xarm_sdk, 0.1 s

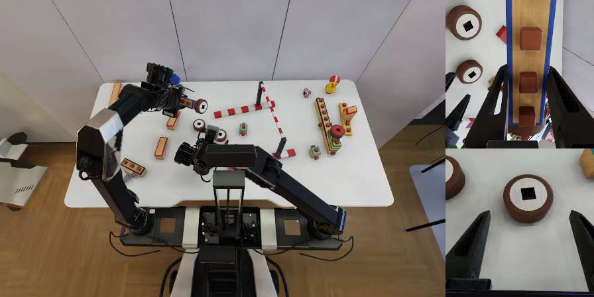R 304 52 37, 83 -22 -51, -25 -97 0, 72. L 379 170 179, 56 -33 -76, 72 -25 64, 31. Camera -173 1 859, 47 3 -88, 3 -100 -2
right.set_servo_cartesian([303.6, 51.7, 36.6, 179.9, -59.6, -14.6])
right.set_gripper_position(637)
left.set_servo_cartesian([379.4, 169.8, 178.6, 139.6, 5.8, 66.2])
left.set_gripper_position(276)

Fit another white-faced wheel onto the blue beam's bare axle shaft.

right.set_servo_cartesian([321.0, 50.1, 30.2, 179.8, -59.6, -20.1])
right.set_gripper_position(641)
left.set_servo_cartesian([379.3, 169.8, 178.4, 139.7, 5.8, 66.3])
left.set_gripper_position(0)
